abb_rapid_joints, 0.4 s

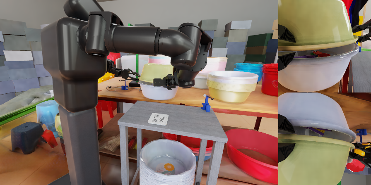R joints -82 -66 105 -97 18 -15 -13, 543 -149 156, 60 77 -23, 14 18 97, 20. L joints -69 62 -86 -93 -21 -21 6, 554 124 154, 56 -79 -25, -15 20 -97, 19. Camera -275 -706 360, 68 68 -28, 71 -71 0
T_ROB_R: MoveAbsJ [-81.8,-65.6,105.4,-97.3,17.6,-15.0,-13.3], vmax, fine, tool0;
T_ROB_R: g_MoveTo 20.1;
T_ROB_L: MoveAbsJ [-68.7,62.4,-86.4,-92.7,-20.9,-20.9,5.9], vmax, fine, tool0;
T_ROB_L: g_MoveTo 19.0;

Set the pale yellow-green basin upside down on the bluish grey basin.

T_ROB_R: MoveAbsJ [-89.2,-66.3,105.1,-101.0,12.1,-13.8,9.5], vmax, fine, tool0;
T_ROB_R: g_MoveTo 39.2;
T_ROB_L: MoveAbsJ [-75.4,62.6,-86.1,-96.7,-15.5,-18.9,-16.1], vmax, fine, tool0;
T_ROB_L: g_MoveTo 39.3;
